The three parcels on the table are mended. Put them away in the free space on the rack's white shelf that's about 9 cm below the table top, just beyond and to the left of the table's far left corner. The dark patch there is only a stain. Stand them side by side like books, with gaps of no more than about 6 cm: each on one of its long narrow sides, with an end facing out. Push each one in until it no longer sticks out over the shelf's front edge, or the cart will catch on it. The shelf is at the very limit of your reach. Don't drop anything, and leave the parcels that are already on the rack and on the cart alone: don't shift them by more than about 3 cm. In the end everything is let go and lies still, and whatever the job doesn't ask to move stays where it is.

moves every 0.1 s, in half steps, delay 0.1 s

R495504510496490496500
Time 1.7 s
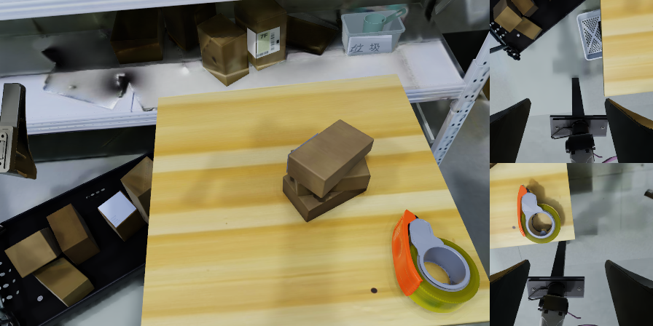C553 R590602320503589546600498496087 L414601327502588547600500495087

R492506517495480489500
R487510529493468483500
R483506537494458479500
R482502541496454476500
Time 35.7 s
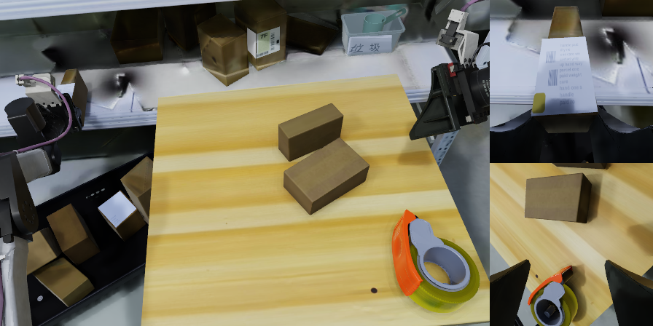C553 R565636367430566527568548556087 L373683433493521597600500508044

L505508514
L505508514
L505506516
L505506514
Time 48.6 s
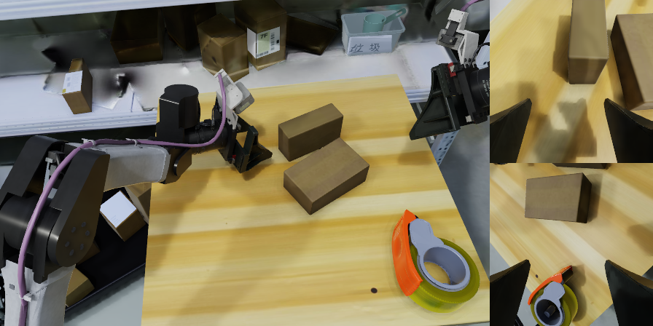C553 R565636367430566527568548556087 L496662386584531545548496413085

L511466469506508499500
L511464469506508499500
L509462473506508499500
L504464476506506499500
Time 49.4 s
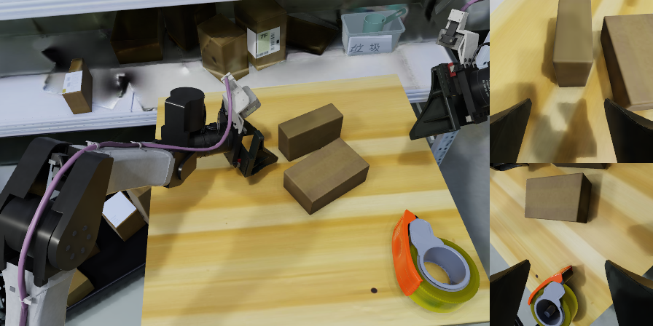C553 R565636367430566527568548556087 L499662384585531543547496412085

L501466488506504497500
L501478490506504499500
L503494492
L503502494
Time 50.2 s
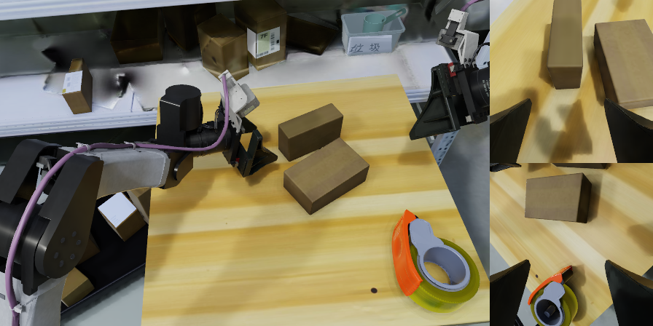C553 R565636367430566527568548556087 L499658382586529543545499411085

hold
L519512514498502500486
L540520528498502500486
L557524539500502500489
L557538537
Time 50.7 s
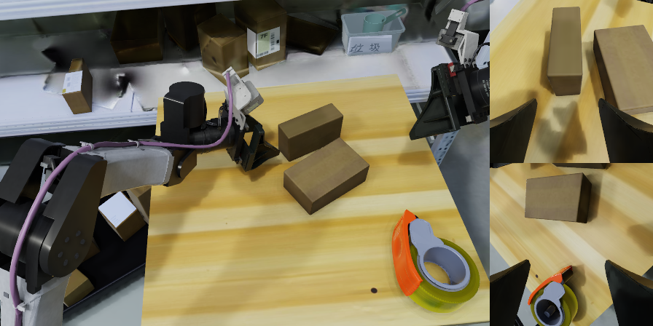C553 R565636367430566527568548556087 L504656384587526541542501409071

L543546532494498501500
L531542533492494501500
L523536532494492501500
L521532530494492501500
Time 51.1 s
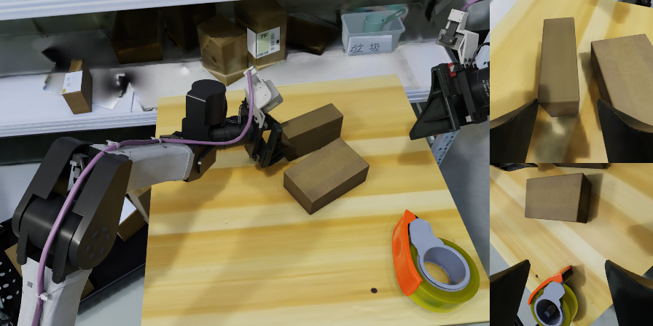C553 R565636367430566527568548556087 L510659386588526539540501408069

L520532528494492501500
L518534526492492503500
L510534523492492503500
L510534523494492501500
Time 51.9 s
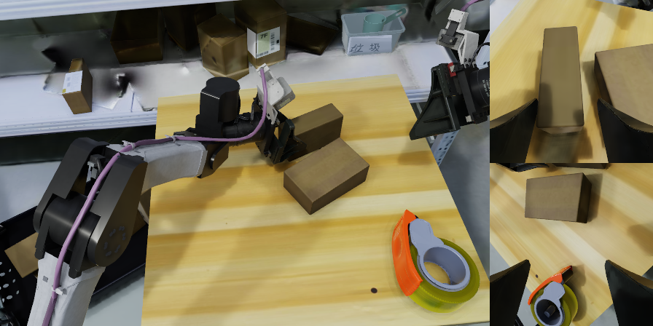C553 R565636367430566527568548556087 L516660389588526539541501409069

L501530516494492503500
L498530518494492501500
L499530516494492501460
L501530516494494501460
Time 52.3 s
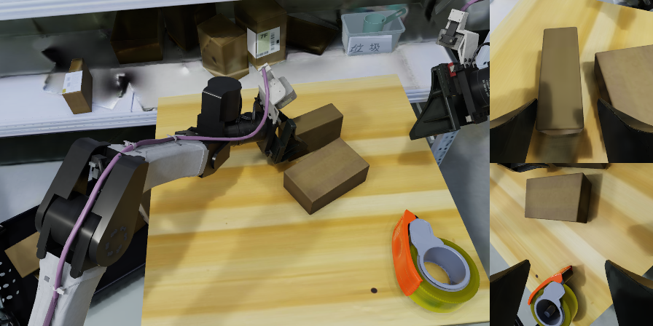C553 R565636367430566527568548556087 L516661389588527540541501409060

L499526512494494501460
L497522508496496502460
L496520504496496504460
L496520502496498504460
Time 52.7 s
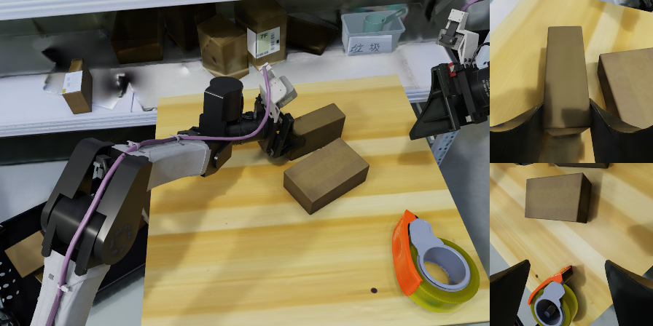C553 R565636367430566527568548556087 L516661391588526540542499409046

L496518502
L496518502
L496518500
L494518499
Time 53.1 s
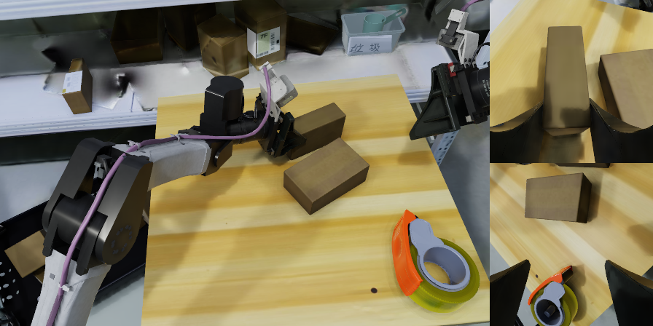C553 R565636367430566527568548556087 L516661391588527540542499409046

L494516499
L494516499
L496516500
L496516500
L494482501
L490448503498496502490
L468438521502490500490
L447432535504484498490
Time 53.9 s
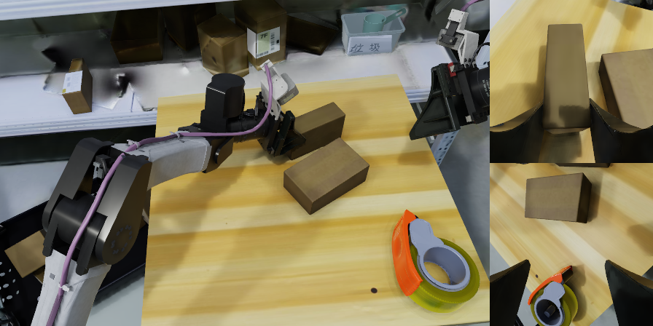C553 R565636367430566527568548556087 L516662391586530541544497410046

L429424548506478497490
L434426546508480497490
L421426553510476497490
L415424555510476497490
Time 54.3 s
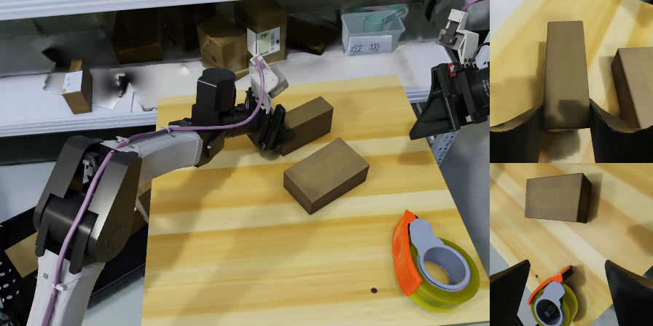C553 R565636367430566527568548556087 L509661396582533546550496414046

L406420558511474495490
L423420547511478495490
L422416545512476495490
L420414541512478495490
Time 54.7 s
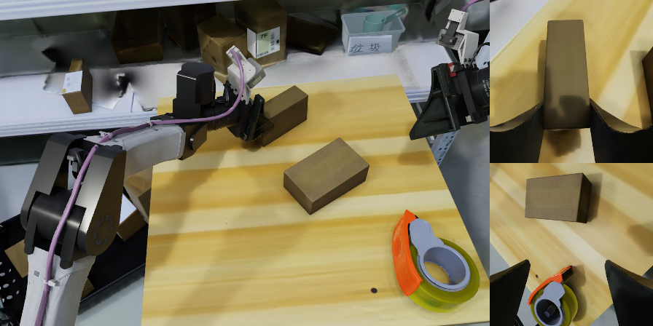C553 R565636367430566527568548556087 L498661402577534554559496419046

L412410542512476495490
L425410533513480493490
L423406531513480493490
L425402527513480493490
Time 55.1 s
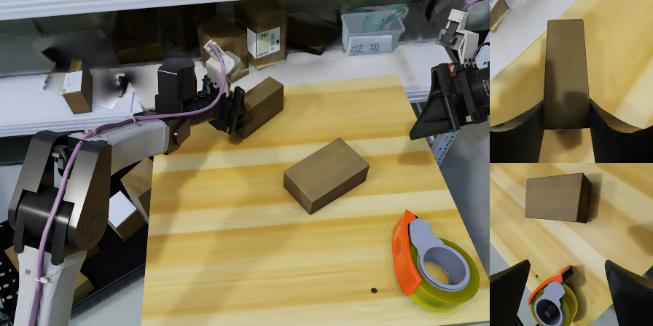C553 R565636367430566527568548556087 L487661408569536563568497427046

L417398529515480493490
L432398522515484493490
L428396522517484493490
L426392521517482493490
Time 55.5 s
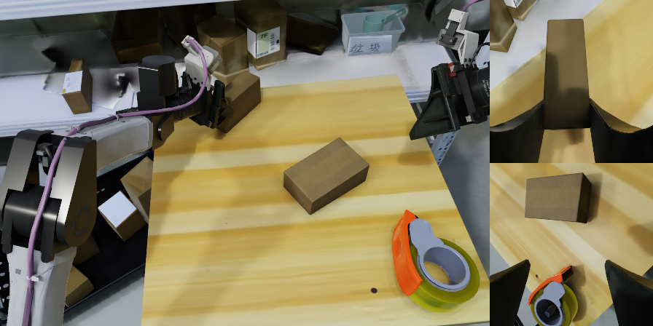C553 R565636367430566527568548556087 L475661413561537570576497435046

L418388523517480493490
L434388518519486492490
L432386516519486492490
L430384514519486492490
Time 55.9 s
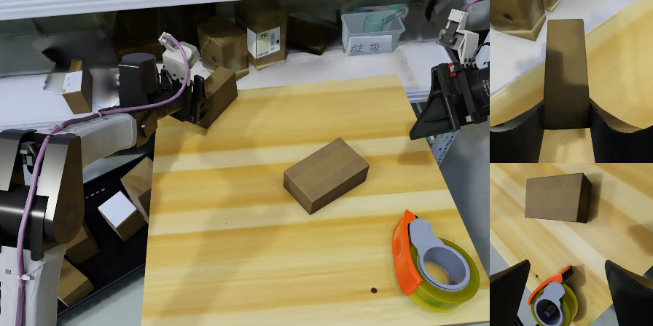C553 R565636367430566527568548556087 L463661416552538576583498445046

L422380515521482494490
L437378512521486494490
L435376512523486494490
L433376510523486494490
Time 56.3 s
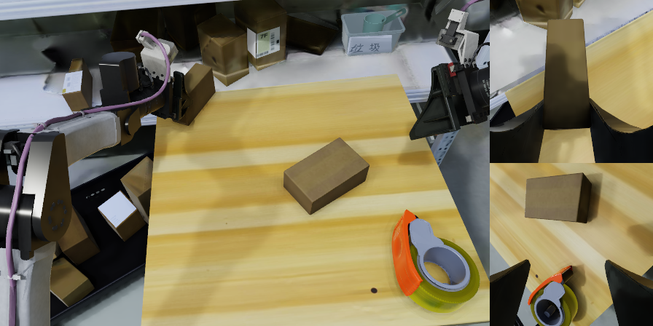C553 R565636367430566527568548556087 L451660418543539582589498454046

L421376509521484494490
L437378508523488494490
L433382506523486494490
L431388504523486494490
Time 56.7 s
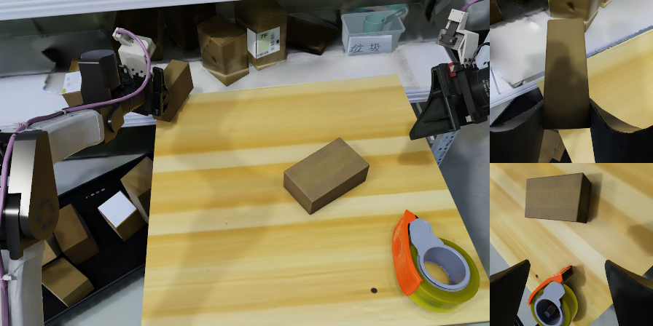C553 R565636367430566527568548556087 L439659420534539585593499463046

L423392505523484494490
L439388507524488496490
L435396506524486496490
L435404504524486496490
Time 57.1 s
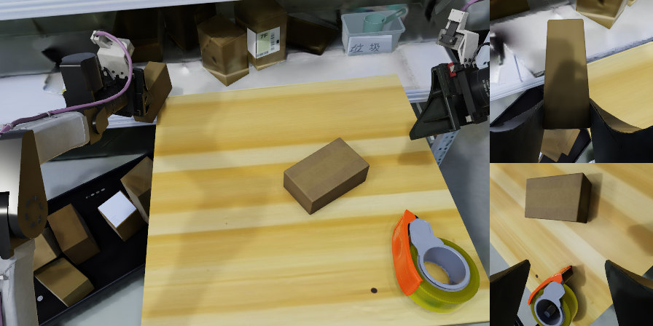C553 R565636367430566527568548556087 L427660421525540588596499473046

L425414503524484496490
L440412503522488496490
L440426501522488498490
L440440499520488498490
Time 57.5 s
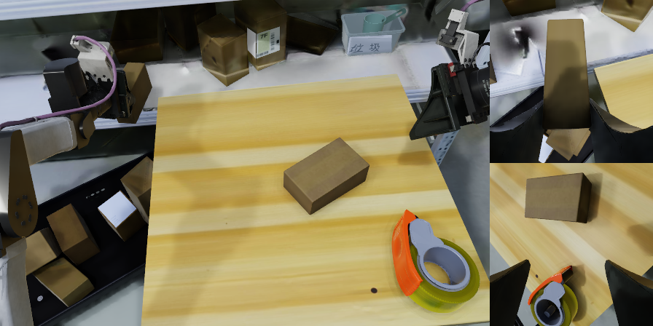C553 R565636367430566527568548556087 L415661421515537592599500484046

L434458496518488498490
L448456497516492497490
L446472495516490497490
L448490493514490497490
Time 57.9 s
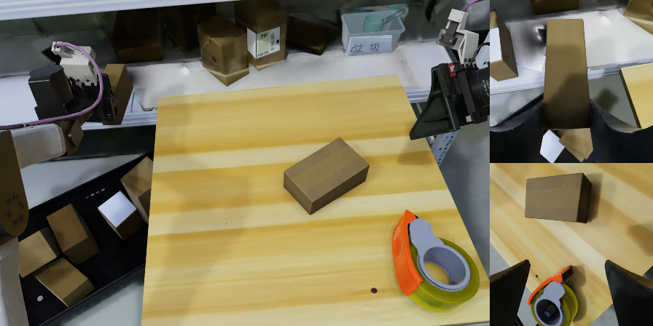C553 R565636367430566527568548556087 L405661420507533594600501492046

L443510491510488497490
L453504492508492497490
L451502508510492497490
L451496526514492497490
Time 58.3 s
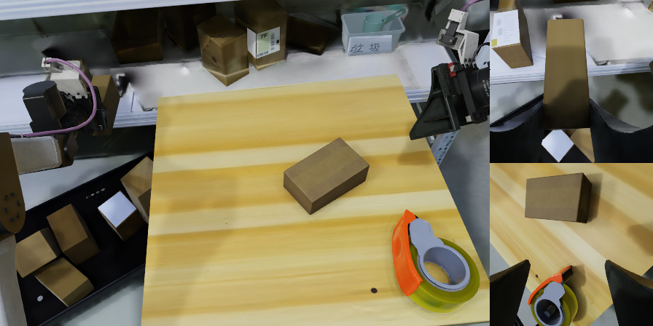C553 R565636367430566527568548556087 L398670418501535594600501499046

L448498539514490497490
L460468539518494500490
L470444562522498500490
L482430585524500500490
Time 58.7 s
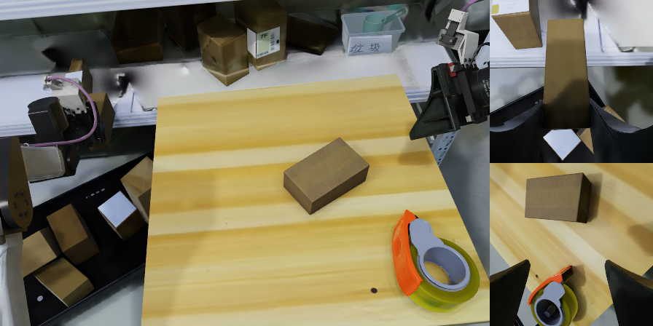C553 R565636367430566527568548556087 L391683420495538592600501506046

L487432595524502500490
L493442576520502500490
L498444566518504500490
L501438560518504500490
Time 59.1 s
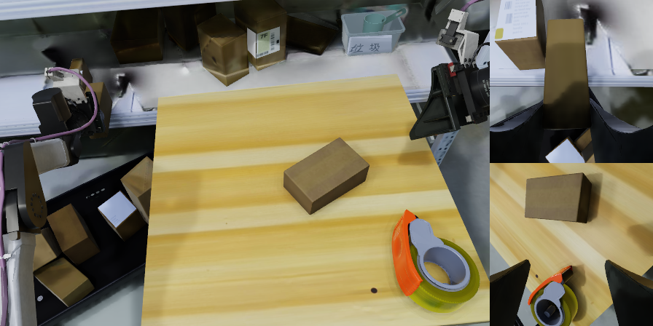C553 R565636367430566527568548556087 L388684431492535593600501508046

L501440554516506499490
L506444547516506499490
L509446539516506499490
L509448535514506497490
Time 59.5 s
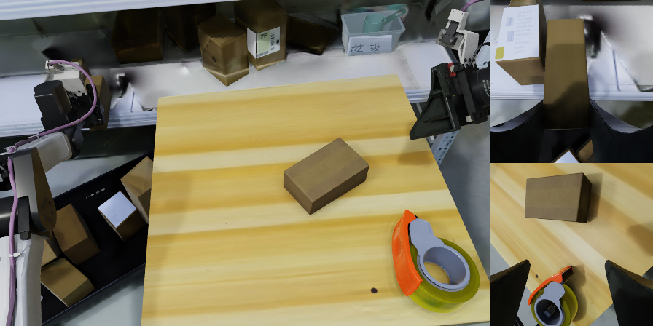C553 R565636367430566527568548556087 L386684437492534594600502508046

L511448533512506497490
L513450533512506497490
L513452533512506499490
L513454529512506499490
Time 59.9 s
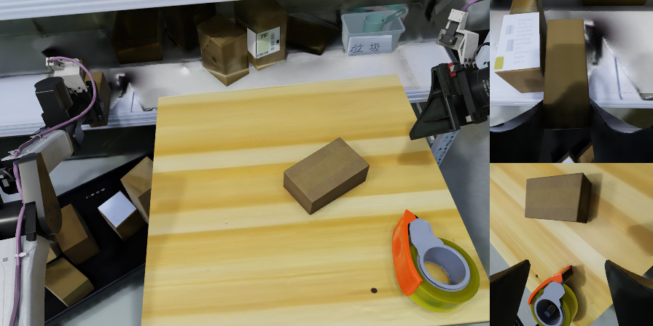C553 R565636367430566527568548556087 L386684440492534594600501508046

L514452521512506499490
L514452517512508499490
L517452516512508499490
L515452515512508499490
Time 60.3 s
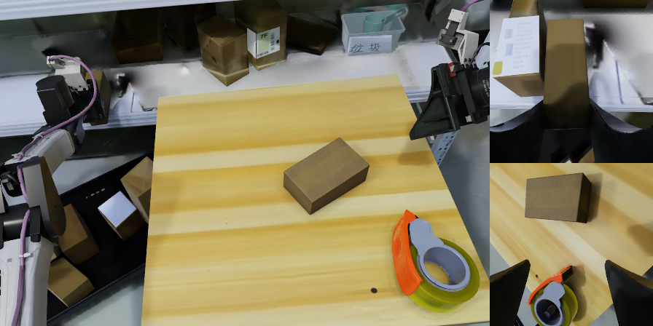C553 R565636367430566527568548556087 L386684441491533594600501509046

L517452516512508497490
L515452515512506499490
L513454513510506499490
L511458513510506499490
L507462511508504499490
L501468506506502501490
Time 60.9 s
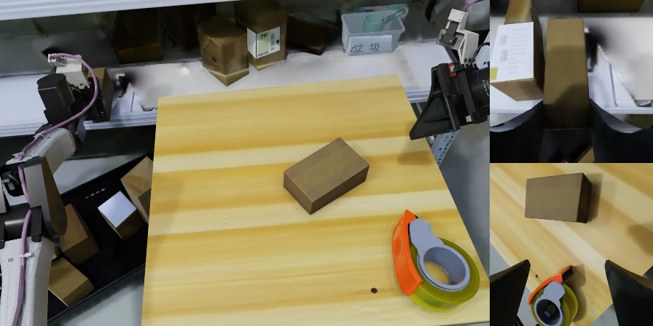C553 R565636367430566527568548556087 L387682442494531595600500507046

L498478504
L498482502
L496482502
L496482502
L496482502
L498482502
L498482502
L498484502
L496484502
L498486502
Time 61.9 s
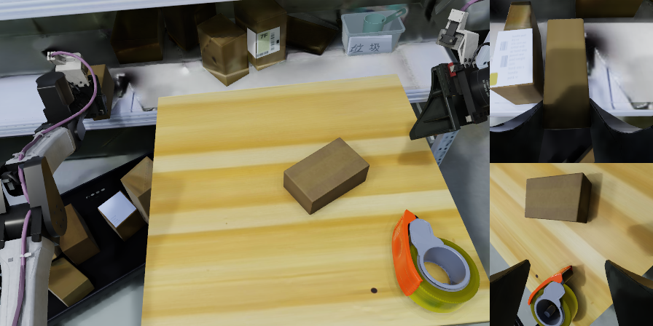C553 R565636367430566527568548556087 L388681443494530595600500506046

L498488502
L498494500
hold
L498504498
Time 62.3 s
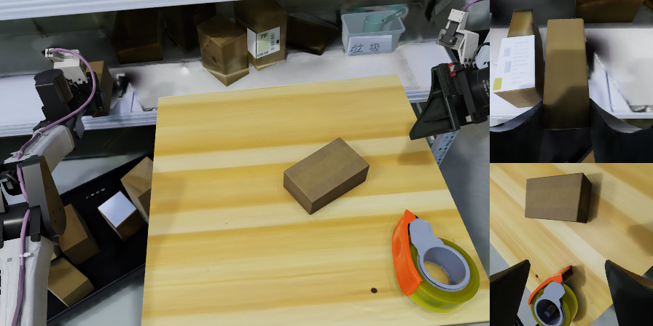C553 R565636367430566527568548556087 L388679443494529596600500506046

L498506498
L500506498
L498506498
L498508496494500499490
L498508496492500499490
L498506496492500499490
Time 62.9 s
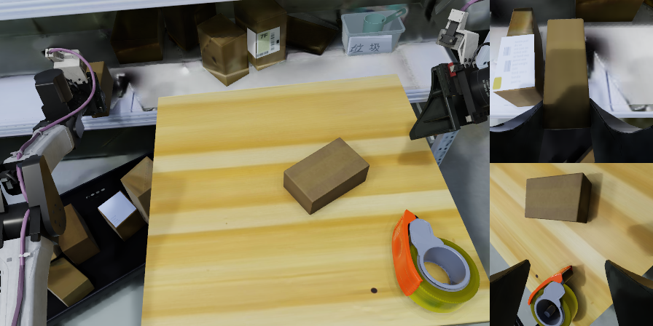C553 R565636367430566527568548556087 L388681442494532594600500506046

L498494502496500502490
L498492502496500502490
L498494502496500502490
L496500502494500501490
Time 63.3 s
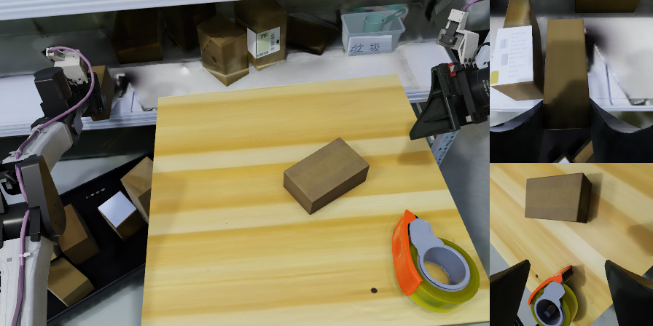C553 R565636367430566527568548556087 L388680442495536593600499506046

L496506502
L496516504
L498536498494500501490
L498544496494500501490
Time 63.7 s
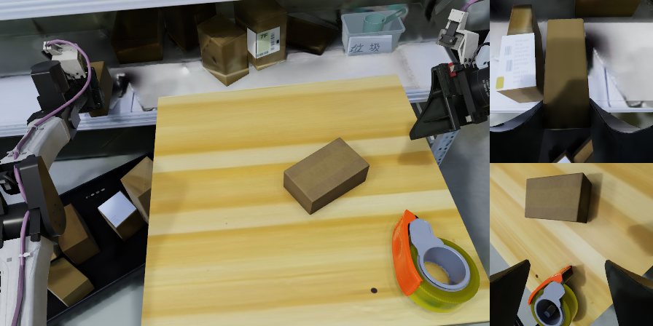C553 R565636367430566527568548556087 L388677442495536593600499506046

L498552498
L499564494494500501490
L499570494494500501490
L499582492492500501490
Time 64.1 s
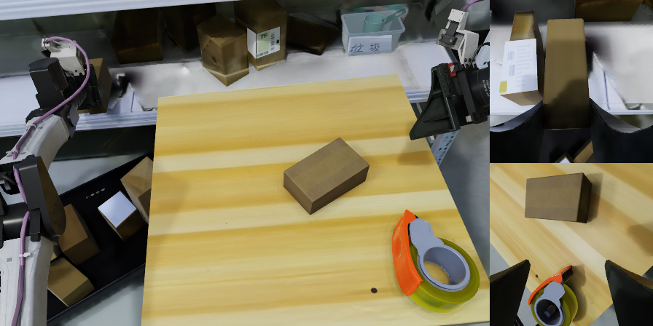C553 R565636367430566527568548556087 L388674443495534594600500506046

L501590490490500501490
L499596490488500501490
L499604488488500499490
L499606488488500499490
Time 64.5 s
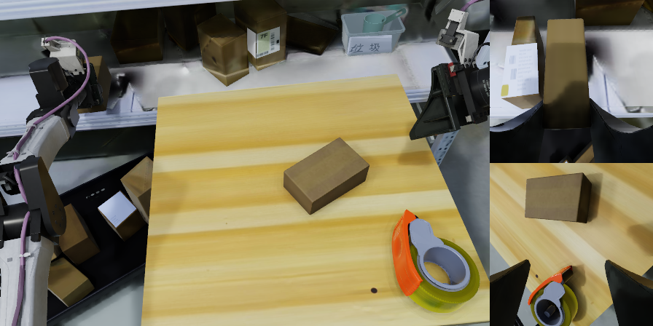C553 R565636367430566527568548556087 L388675444495533594600500506046

L501604488488500499490
L501600488488500499490
L501594490490500499490
L501590490492500499490
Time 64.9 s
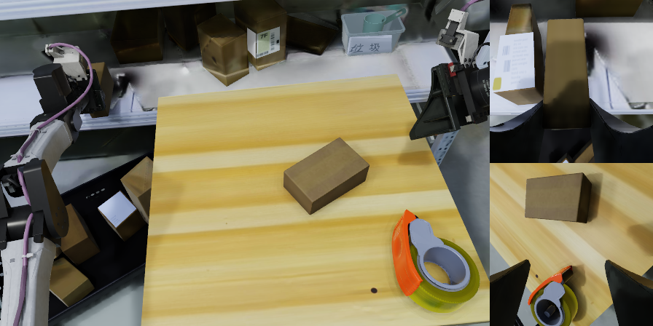C553 R565636367430566527568548556087 L388680443495535594600500506046

L501590490492500499490
L501590488490500499490
L501592488488500499490
L501586488490500499490
